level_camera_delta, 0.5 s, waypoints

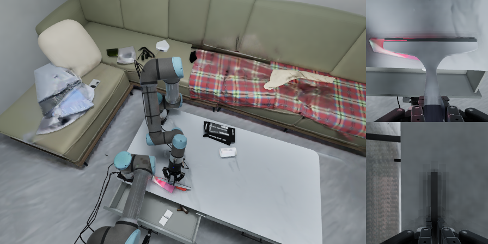R -225 1396 -78, 33 3 94, 1 -100 2, 11. L -69 1092 192, -17 81 -56, 96 0 -29, 28. Camera 1453, 0 87 49, 100 0 0

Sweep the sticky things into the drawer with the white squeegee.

R500500500500500500489 L490501461500500500472
